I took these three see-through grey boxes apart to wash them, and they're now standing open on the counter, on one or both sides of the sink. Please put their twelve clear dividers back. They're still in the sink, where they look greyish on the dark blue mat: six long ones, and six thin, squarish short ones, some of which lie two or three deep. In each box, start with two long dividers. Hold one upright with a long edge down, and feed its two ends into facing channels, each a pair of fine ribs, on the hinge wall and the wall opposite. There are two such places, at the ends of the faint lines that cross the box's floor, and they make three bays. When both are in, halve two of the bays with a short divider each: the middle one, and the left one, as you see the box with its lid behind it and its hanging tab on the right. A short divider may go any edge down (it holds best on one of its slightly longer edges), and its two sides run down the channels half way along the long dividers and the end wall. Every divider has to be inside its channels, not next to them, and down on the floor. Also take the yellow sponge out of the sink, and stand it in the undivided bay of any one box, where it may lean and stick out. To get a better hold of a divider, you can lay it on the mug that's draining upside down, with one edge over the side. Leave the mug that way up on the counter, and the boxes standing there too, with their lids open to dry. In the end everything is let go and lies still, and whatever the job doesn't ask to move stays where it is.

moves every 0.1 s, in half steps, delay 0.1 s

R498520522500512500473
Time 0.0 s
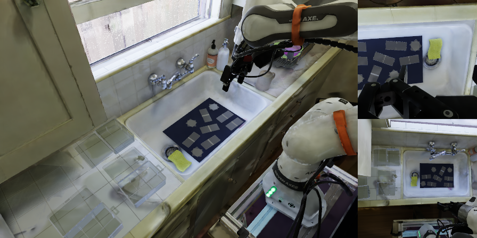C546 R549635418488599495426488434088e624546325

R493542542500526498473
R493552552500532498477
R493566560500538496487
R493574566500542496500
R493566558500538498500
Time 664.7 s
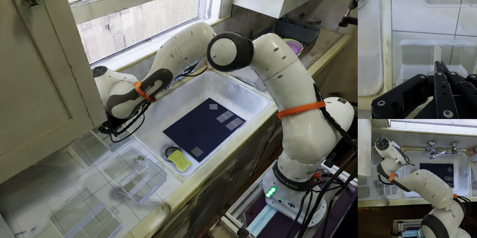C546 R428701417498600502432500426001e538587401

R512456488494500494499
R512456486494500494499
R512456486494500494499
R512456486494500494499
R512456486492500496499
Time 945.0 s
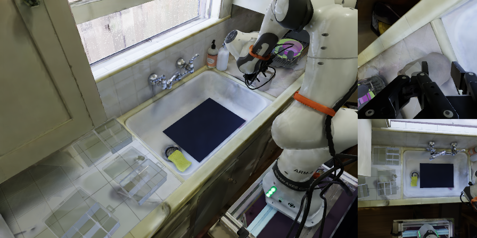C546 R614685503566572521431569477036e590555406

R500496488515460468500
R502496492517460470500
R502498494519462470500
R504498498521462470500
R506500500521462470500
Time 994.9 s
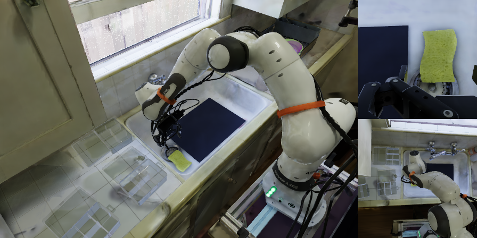C546 R496734427543587474429514431088e544590409

R486546506
R486544506
R486542506
R486540506
R488534504
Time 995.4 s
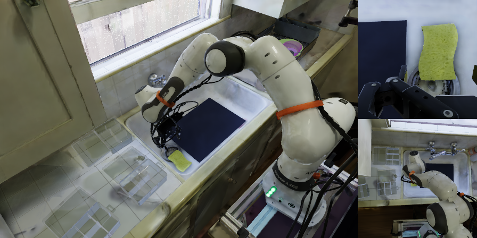C546 R495739428543587474429514431088e542594410

R490528502
R490524502
R492522502
R492520502
R494522500
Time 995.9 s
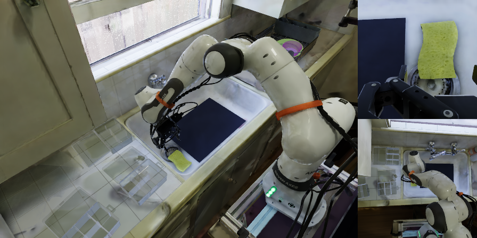C546 R495740428542587474429514431088e542596410

R494520500
R496516500
R496508500
hold
R500496502
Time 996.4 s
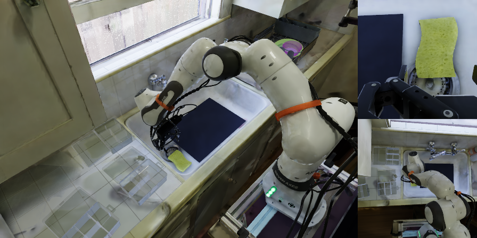C546 R494743428542587475429514431088e541598410

R500494502
R502496500
R502496500
R504496498
R504496498
R504496498
R504496498
R504496498
R504496498
R504496498
R504496498
R504496498
R504496498
R504496498
R510514494
R518534488
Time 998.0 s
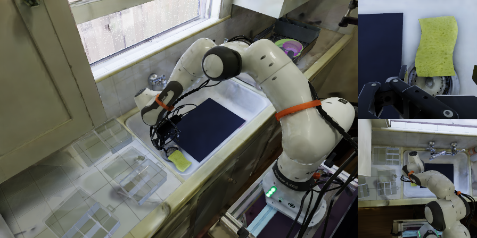C546 R494743428542587475430514430088e541599410

R522552485
R520566484
R510558488
R504558492
R498554496
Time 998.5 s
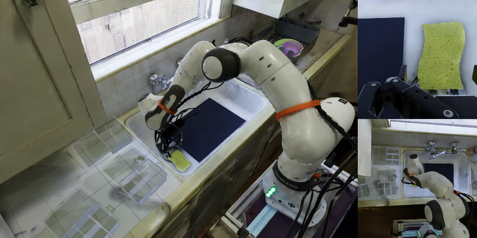C546 R499749426543586474430514430088e541600411

R492546498
R490546500
R486544504
R484544506
R482538508
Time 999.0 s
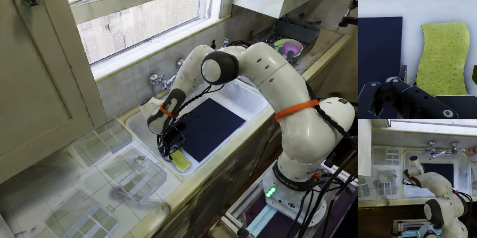C546 R500753424543586474430514429088e541603411

R482540508
R482540508
R482544506
R482544506
R482540506
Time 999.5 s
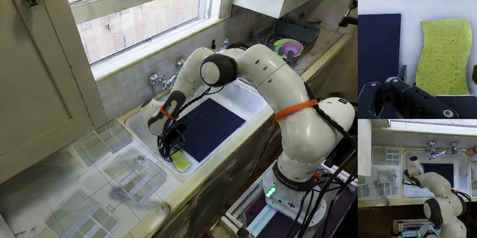C546 R500757424543586474430513430088e541606411

R482534508
R482528508
R482524508
R482524508
R484524506
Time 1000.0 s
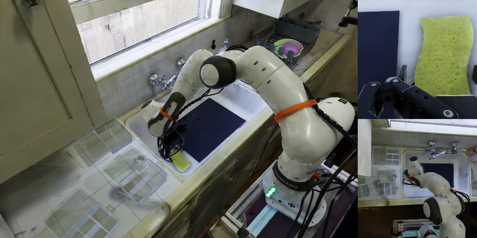C546 R500758425543587474430513430088e540608411

R486522504
R490518502
R494510502
R498504502
hold
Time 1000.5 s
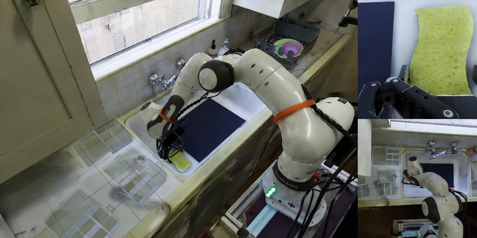C546 R498762425542587475430513430088e539610411

R502494502
R502494500
R502494498
R502494498
R502494498
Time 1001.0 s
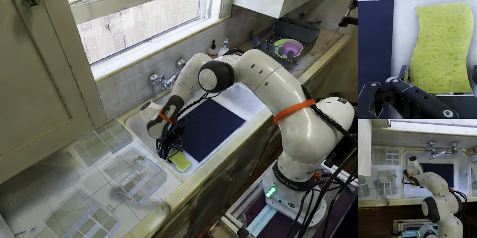C546 R498762426542587475430514430088e539611411

R502494498
R502494498
R502494498
R502494498
R502494498
R504494496
R504496496
R504496496
R504498496
R504498496
hold
R500500500500502500460
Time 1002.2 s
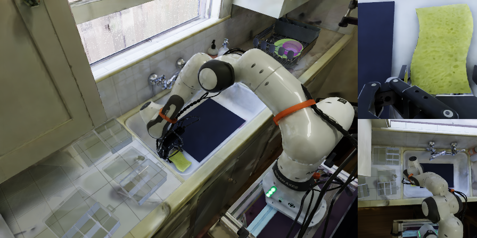C546 R498761425542587475430514430088e539610411

R500500500500502500460
R500500502500502500460
R500500500500500500460
R500502500500500500460
R500502500500500500460
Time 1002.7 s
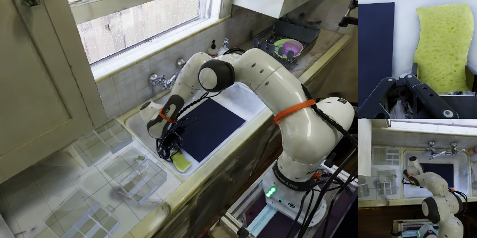C546 R498761425542587475429514431062e539610411

R500502500500500500460
R500502500500500500460
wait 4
R496472504
R492442508
R484412510504492504490
R478386507508486508490
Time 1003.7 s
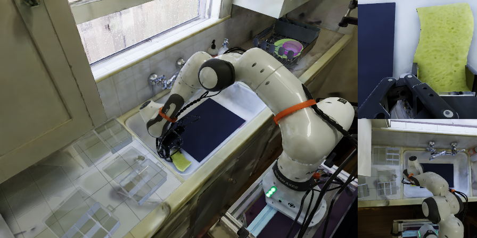C546 R497758426542588476429514431062e540607411

R472370503512474516490
R468364497515466522490
R472380495513466524490
R482400492511468522490
R488416494510472520490
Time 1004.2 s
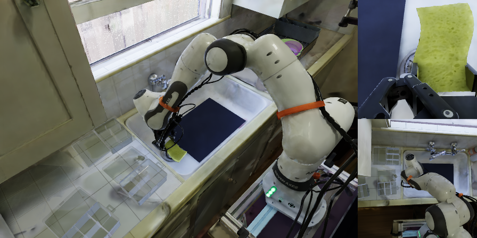C546 R490738428535593489439514422062e542590407

R488428496508472520490
R486432498506472520490
R482432500506472520490
R480430500506472520490
R478428502506472520490
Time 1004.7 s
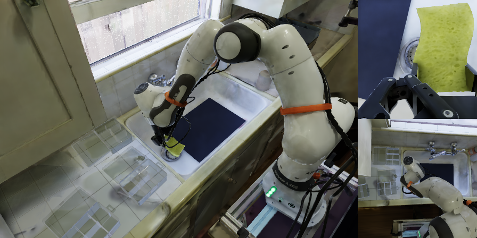C546 R486726427526596499449513415062e547577403

R476428499506472522490
R476428501506472522490
R476428501506472522490
R476426501506472520490
R468408501505464526490
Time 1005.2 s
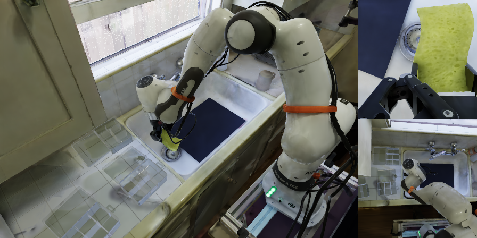C546 R481714427513599506461511409062e553566399

R460390503505458532490
R456372503505454538490
R456362505507452540490
R458360503505452540490
R458362501503452540490
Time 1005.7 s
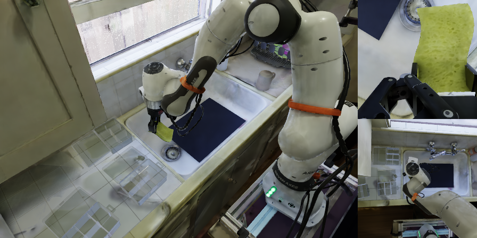C546 R473697427492599510480508402062e562557395

R460368497501454540490
R462374495501454540490
R466388487499454540490
R470398481499454542490
R477414471497456542490
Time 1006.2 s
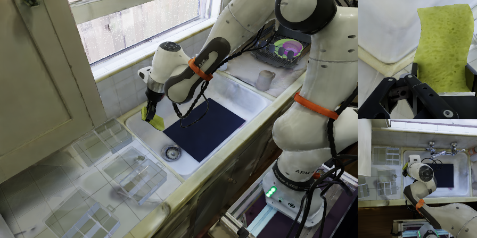C546 R465674424465594500509504400062e577549393

R479424464495456544490
R479440452489456546490
R475448441485456548490
R478458431481458550490
R480464424479458552490
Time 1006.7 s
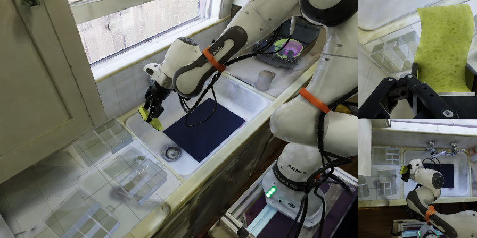C546 R466667412451585484535502406062e592552401

R479468448483470542490
R483474446483474540490
R487478444483474540490
R489482448485476536490
R493486440483476536490
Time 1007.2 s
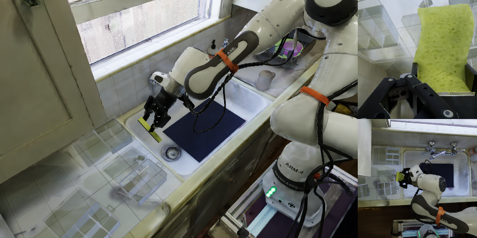C546 R468668396443574464552499415062e604565415

R495492438481476536490
R497496446483478534490
R499504444481476534490
R499508446481476532490e545640557
R497508460483480528490
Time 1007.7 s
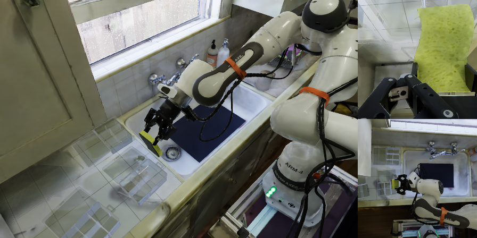C546 R471670381441561447565498424062e611581425

R495512470483484524490
R492516482486488522490
R490518490490490520490
R488516500494494516490
R486518508496496512490
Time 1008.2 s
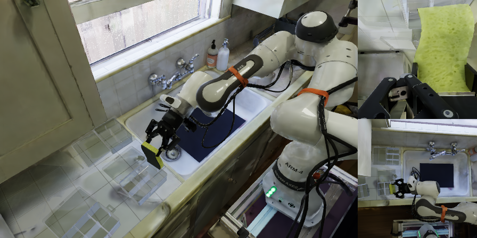C546 R473673372441551437572497431062e615596430

R486518514498498510490
R486522518500498508490
R484524522502498508490
R484526522502498508490
R482528522502498508490
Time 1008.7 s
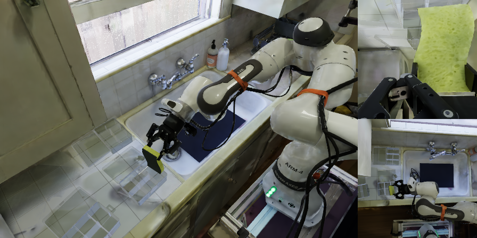C546 R474676371441548435573497432062e615601431

R480526522502500506490
R480520522504500506490
R479514524504500506490
R479512526504500506490
R479512526504500506490
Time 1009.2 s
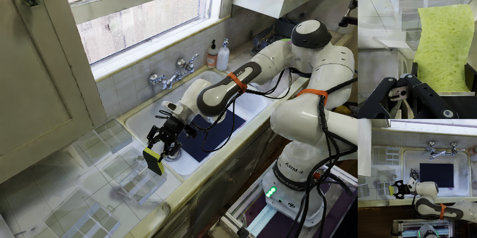C546 R474677370441547434573496432062e615603431

R479512526504500506490
R482510522
R486506514
R492502506
hold
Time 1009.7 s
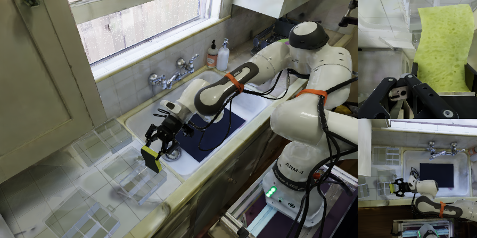C546 R471679374440547435573500432061e614604432

hold
R504500498
R504500498
R504500500
R504500500
R504500500
R504500500
R504500500
R504500500
R504500500
R504500500
R504500500
R504500500
R504500500
R504500500
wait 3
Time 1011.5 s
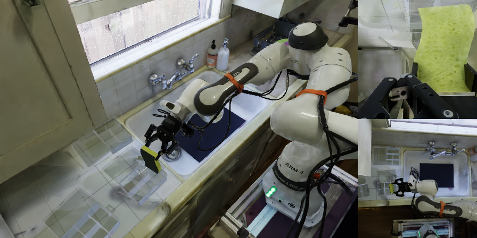C546 R471679373440546435573500432061e614605432

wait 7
R498512500
R500526500
R500538500
R498548500
R492550502
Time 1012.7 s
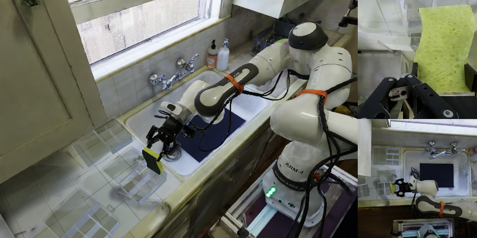C546 R473683373441548435574498432061e614605432

R486550502
R480536504
R478530502500502506490
R476528501500502506490
R478528502500502508490
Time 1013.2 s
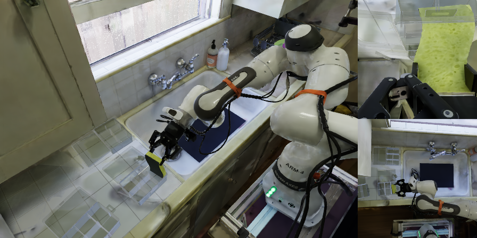C546 R474689374442549435574497433061e613607433

R478528500500502508490
R478526500500502508490
R478522500500502506490
R478522498500502506490
R478522498500502506490
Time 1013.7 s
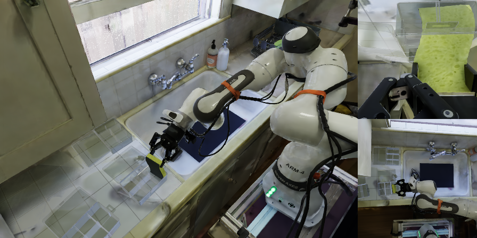C546 R474693374442549435574498433061e612609433

R478518498500502506490
R478514498498502508490
R478510498498502508490
R478510498498502506490
R480508498500502506490
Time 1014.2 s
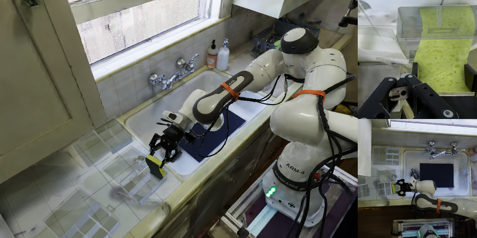C546 R474694374442549435574498433061e611610433

R480508498500502506490
R482508498
R486508498
R492508498
R496506500
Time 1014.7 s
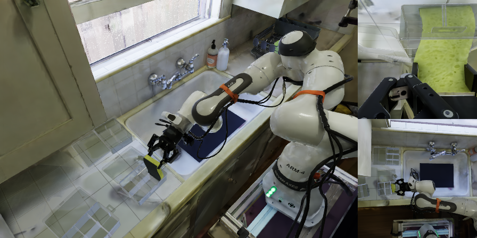C546 R472695374440547435573499432061e610613434

R500506502
R504504502
R504504502
R504504502502500498527
R504504502502500498527
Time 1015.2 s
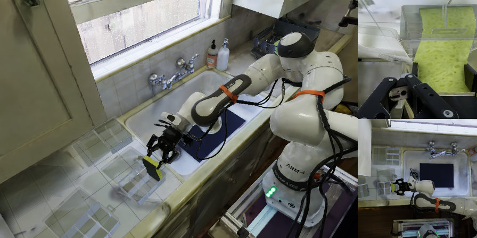C546 R471695373440546435573500432061e610614434

R504504502502500498527
R504500502500500498519
R504492500500498500510
R504490500
R504490498
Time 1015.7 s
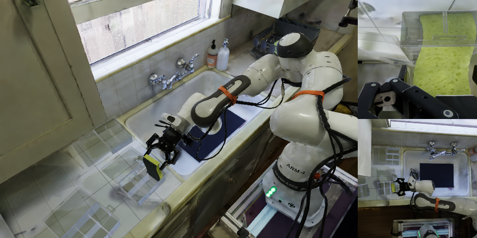C546 R471697374440547435573500432088e609615434

R504490498
R504490498
R504492498
R506494498
R508498498
R516490508
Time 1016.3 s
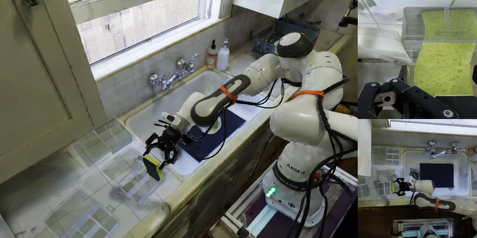C546 R471696374440547435574500432088e611614434

R524482519
R529472527
R533468531
R533462531
R533458529
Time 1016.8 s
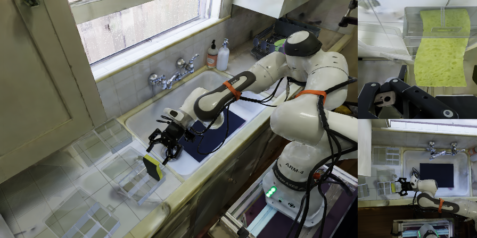C546 R475692379440547435574500433088e617612432

R533446529
R531436529
R533424531
R533416533
R523440523
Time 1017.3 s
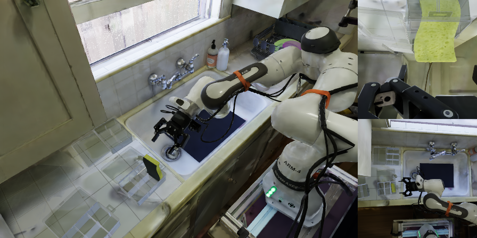C546 R481682384440546434575502433088e626608429

R514464512498504496500
R504486504498504496500
R496496498496504496500
R494496500496504498500
R492496504496504498500
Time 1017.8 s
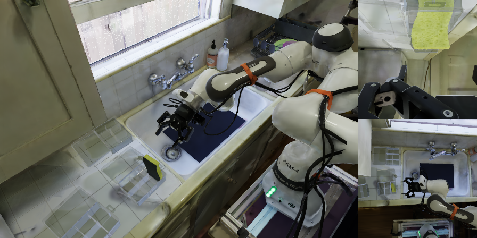C546 R484676385441547435575501433088e631604426

R492496506
R492498506
R492498506
R494500506
R494502506
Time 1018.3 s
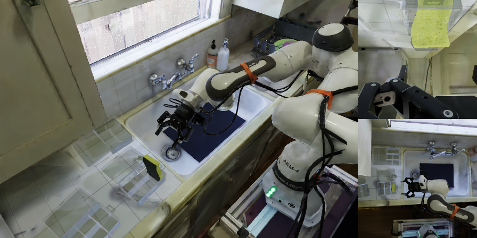C546 R484675385441547434574499433088e631603426

R494502504
R496502502
hold
hold
hold
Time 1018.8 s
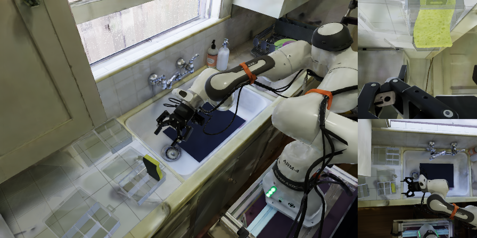C546 R483675386440547435574500432088e631603426

hold
hold
hold
hold
hold
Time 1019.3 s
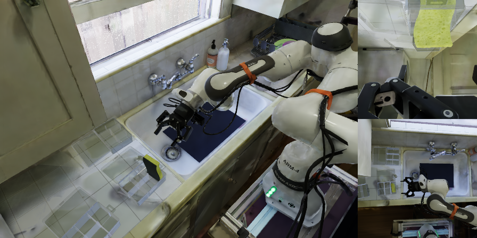C546 R483675386440547435574500432088e631603426

hold
hold
hold
hold
hold
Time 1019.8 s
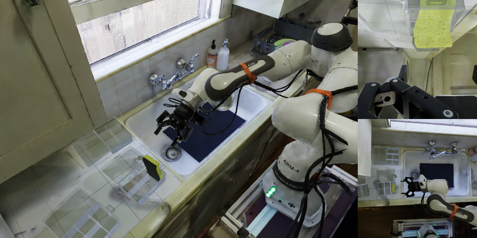C546 R483675386440547435574500432088e631603426

hold
hold
hold
hold
hold
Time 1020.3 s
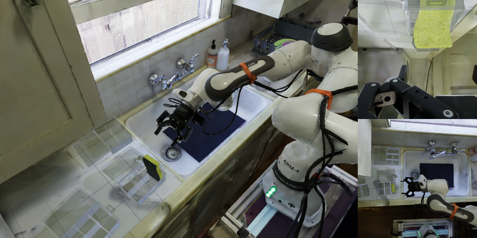C546 R483675386440547435573500432088e631603426

done
